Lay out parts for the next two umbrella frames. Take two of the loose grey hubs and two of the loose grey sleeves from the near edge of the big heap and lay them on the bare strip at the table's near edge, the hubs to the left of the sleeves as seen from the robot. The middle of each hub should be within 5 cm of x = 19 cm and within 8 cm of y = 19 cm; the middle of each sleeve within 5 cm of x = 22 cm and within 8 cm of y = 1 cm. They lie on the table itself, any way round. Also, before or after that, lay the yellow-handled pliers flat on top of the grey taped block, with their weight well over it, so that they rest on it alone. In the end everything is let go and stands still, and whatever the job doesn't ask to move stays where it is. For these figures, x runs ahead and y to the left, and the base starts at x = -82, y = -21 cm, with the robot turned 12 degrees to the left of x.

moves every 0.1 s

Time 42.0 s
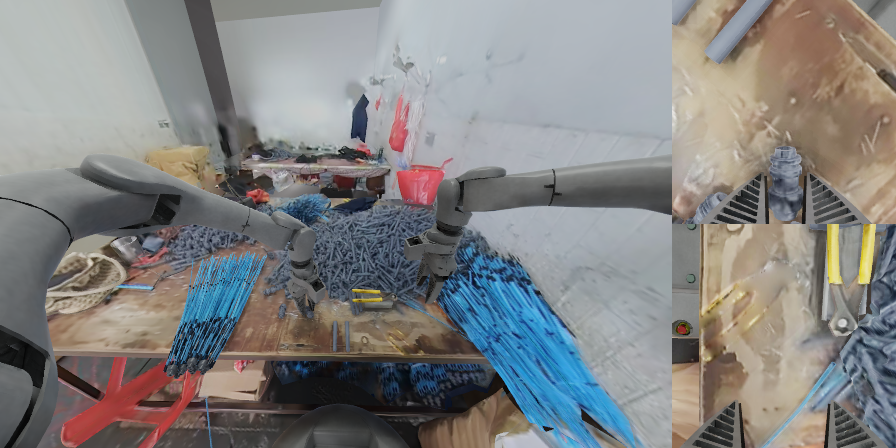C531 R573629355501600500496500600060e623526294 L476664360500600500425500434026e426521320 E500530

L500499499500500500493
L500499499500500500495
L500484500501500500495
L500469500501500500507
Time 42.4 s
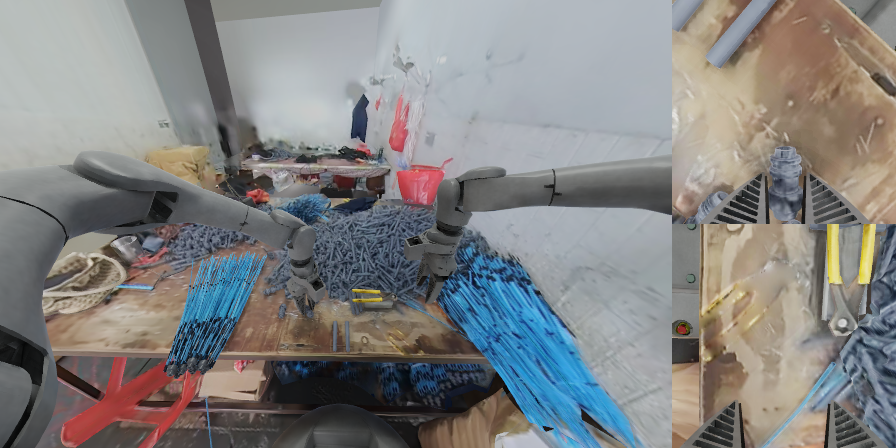C531 R573629355501600500496500600060e623526294 L476660360500600500424500435026e425518319 E500530

L497465490500514500500
L493469479500527500500
L490485468500533499500
L490499463500535499500
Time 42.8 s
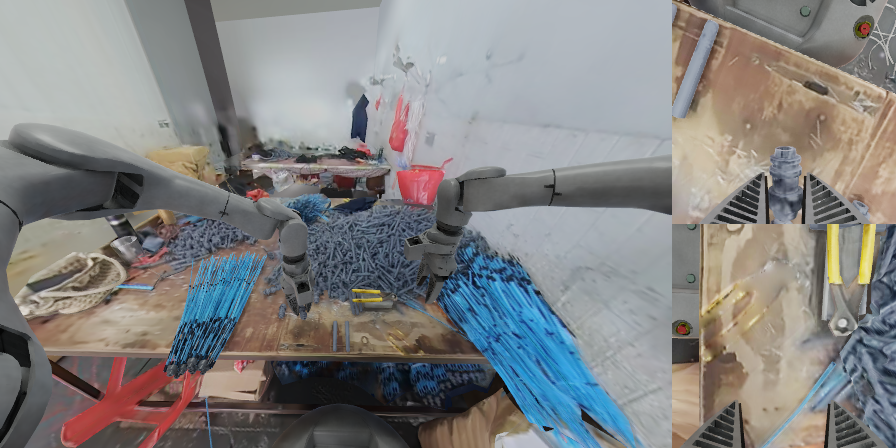C531 R573629355501600500496500600060e623526294 L472652350500600500405500467026e419511315 E500530

L492510464500533499500
L494515468500531500500
L497510480499518500500
L500502492499505500500e497503499
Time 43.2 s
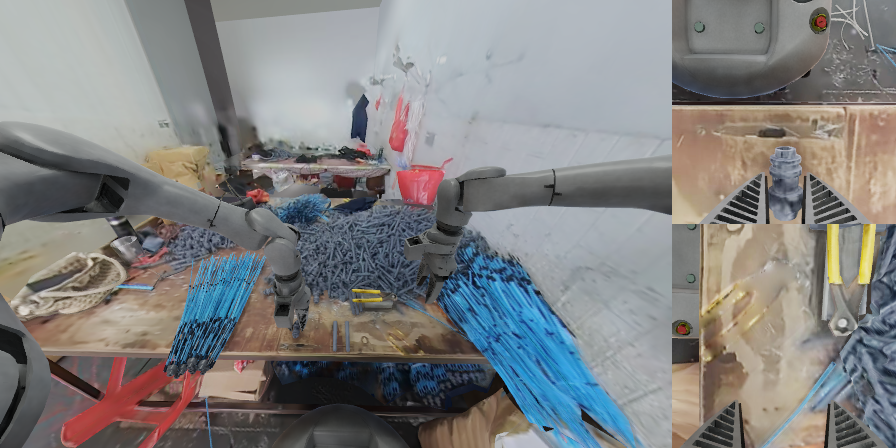C531 R573629355501600500496500600060e623526294 L470656341500600500400500500026e417511314 E500530

hold
L499501498
hold
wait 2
L499510500
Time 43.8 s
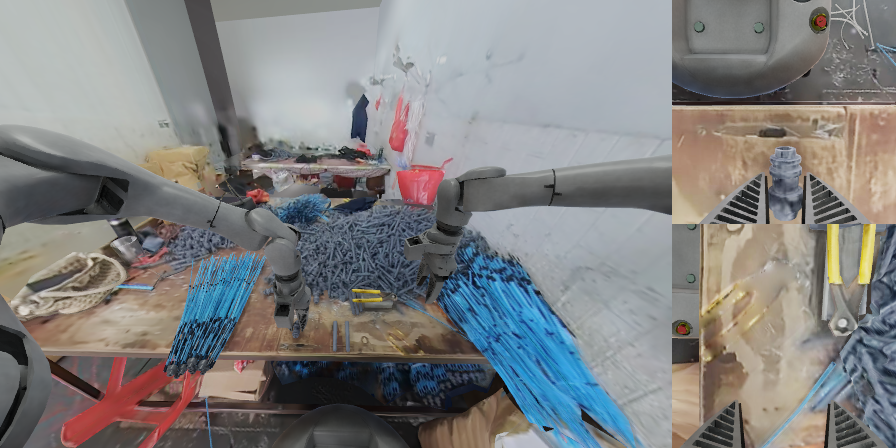C531 R573629355501600500496500600060e623526294 L470657341500600500400500501026e416512314 E500530

L499520500
L500519499
L500515499
L500508500
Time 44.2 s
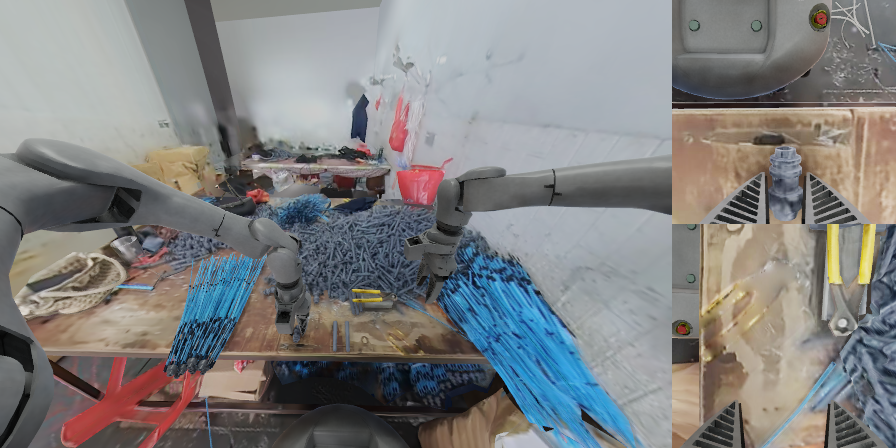C531 R573629355501600500496500600060e623526294 L470663340500600500400500501026e418516315 E500530

L500503500
L500501501500500499516
L500500501500500499516
L500500500500500500509
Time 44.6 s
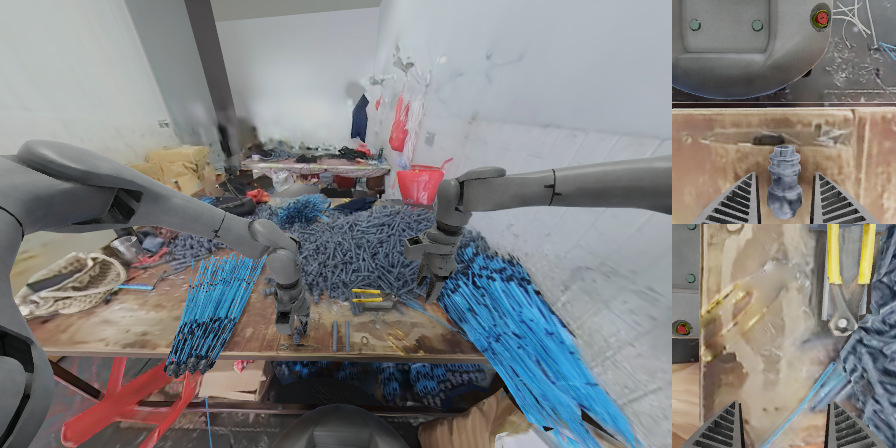C531 R573629355501600500496500600060e623526294 L470663340501600500400501501040e417516315 E500530

hold
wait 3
L500480502500499500500
L499459505500498500500
L498465528501493500505
